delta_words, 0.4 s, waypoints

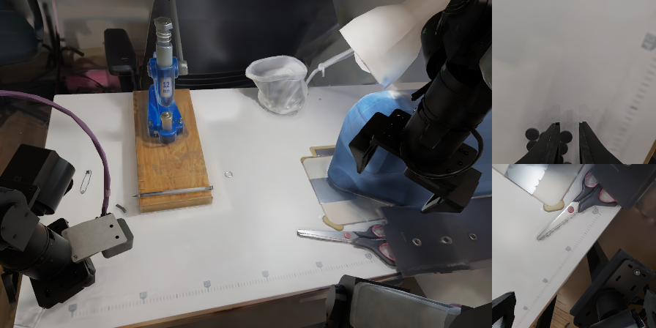R 248 335 287, 9 99 10, 77 -1 -64, 89. L -172 533 221, 22 96 17, 58 1 -81, 13. Camera 563, 10 74 66, 99 -14 0

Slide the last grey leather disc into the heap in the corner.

R near 1 tipaway 0 open 1 L right 3 up 3 near 3 tipnear 1 tipright 1 open 1
